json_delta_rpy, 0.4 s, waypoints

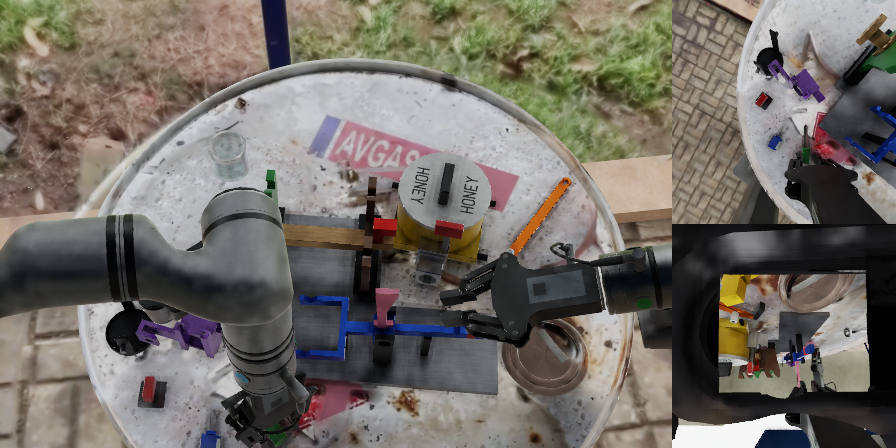R 349 -70 126, -5 94 -34, -100 -4 3, 16. L 255 101 24, -10 -1 -100, 60 -80 -5, 29. Camera 12 29 846, 51 2 -86, 4 -100 0

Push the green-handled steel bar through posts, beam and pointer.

{"right": {"rotation": {"roll": 0.0, "pitch": 0.0, "yaw": 0.1}, "grip": 0.25}, "left": {"position": {"x": -1.4, "y": -1.3, "z": -8.5}, "rotation": {"roll": -0.1, "pitch": 0.0, "yaw": 0.1}, "grip": 0.46}}
